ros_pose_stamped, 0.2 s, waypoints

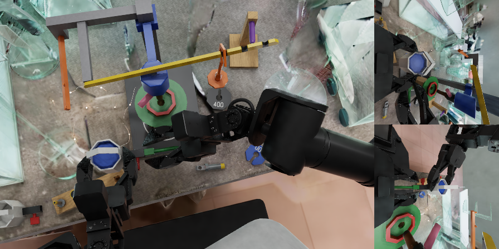R 341 73 166, 5 79 -62, 100 -6 1, 31. L 359 156 186, 85 -6 -53, -7 -100 0, 64. Camera 200 16 977, 22 -5 -97, -23 -97 0
right_pose: {position: {x: 0.3412, y: 0.0728, z: 0.1662}, orientation: {x: -0.654, y: -0.616, z: -0.321, w: 0.298}}
right_gripper: {position: 0.0310}
left_pose: {position: {x: 0.3587, y: 0.1565, z: 0.1860}, orientation: {x: 0.874, y: -0.029, z: 0.485, w: 0.016}}
left_gripper: {position: 0.0641}

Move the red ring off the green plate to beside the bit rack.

right_pose: {position: {x: 0.3408, y: 0.0525, z: 0.1802}, orientation: {x: -0.656, y: -0.614, z: -0.322, w: 0.298}}
right_gripper: {position: 0.0360}
left_pose: {position: {x: 0.3585, y: 0.1566, z: 0.1859}, orientation: {x: 0.874, y: -0.029, z: 0.485, w: 0.015}}
left_gripper: {position: 0.0226}
